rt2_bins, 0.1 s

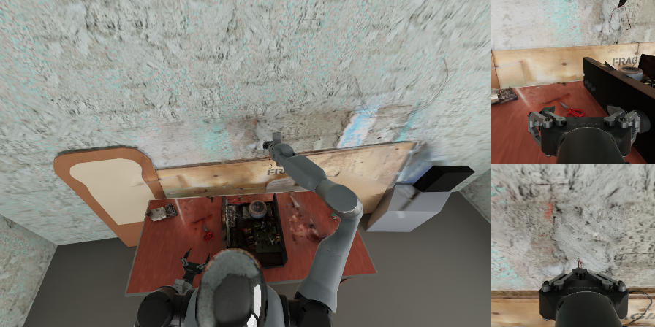R 836 -117 402, 83 16 -53, 19 -98 0, 1. L 289 214 124, 94 -15 -31, -16 -99 1, 102. Camera -71 -22 1244, 66 2 -75, 5 -100 1

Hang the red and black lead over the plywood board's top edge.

0 139 131 127 128 128 128 255 128 128 128 128 128 128 0
